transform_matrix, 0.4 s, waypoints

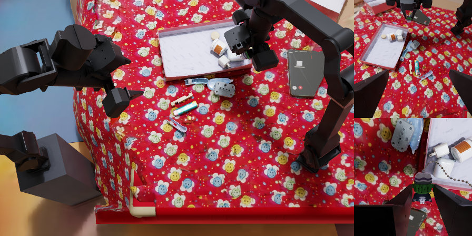R 282 -225 146, 1 0 -100, 96 29 1, 25. L 131 87 285, 27 -70 -66, -93 -38 2, 86. Camera -217 -28 934, 35 2 -94, 0 -100 -2
right matrix: -0.294 0.956 0.006 0.282 0.956 0.294 0.002 -0.225 0.001 0.006 -1.000 0.146; gripper: 0.025
left matrix: 0.259 -0.926 0.275 0.131 -0.603 -0.377 -0.703 0.087 0.755 0.016 -0.656 0.285; gripper: 0.086

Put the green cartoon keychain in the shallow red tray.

right matrix: -0.173 0.985 0.013 0.378 0.985 0.173 0.003 -0.203 0.000 0.013 -1.000 0.098; gripper: 0.000
left matrix: 0.260 -0.926 0.275 0.131 -0.601 -0.378 -0.704 0.087 0.756 0.017 -0.655 0.285
